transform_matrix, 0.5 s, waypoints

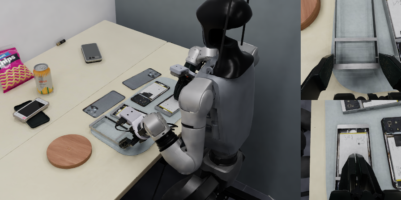R 219 -104 38, 4 67 -74, 100 -9 -2, 2. L 216 176 26, 64 -2 -77, -2 -100 1, 76. Camera -410 882 910, 48 -63 -61, -79 -61 0
right matrix: 0.080 0.996 0.045 0.219 0.738 -0.090 0.669 -0.104 0.670 -0.021 -0.742 0.038; gripper: 0.002
left matrix: 0.771 -0.020 0.636 0.216 -0.011 -1.000 -0.018 0.176 0.637 0.006 -0.771 0.026; gripper: 0.076

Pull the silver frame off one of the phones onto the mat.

right matrix: 0.081 0.996 0.045 0.219 0.738 -0.090 0.669 -0.104 0.670 -0.021 -0.742 0.038; gripper: 0.001
left matrix: 0.794 -0.028 0.608 0.209 -0.017 -1.000 -0.024 0.174 0.608 0.009 -0.794 0.019; gripper: 0.035
